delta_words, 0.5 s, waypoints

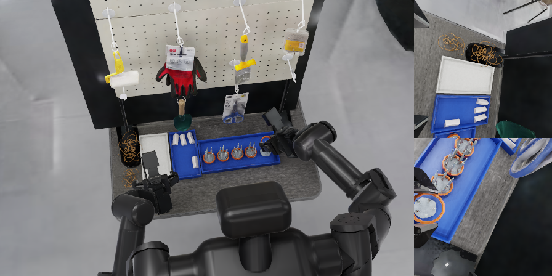R 219 1675 844, -32 84 43, 79 0 61, 43. L -173 1588 668, -17 77 62, 96 0 27, 107. Camera 1761, 0 89 46, 100 0 0

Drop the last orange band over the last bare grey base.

R down 15 near 3 tipaway 0 open 15 L tipaway 0
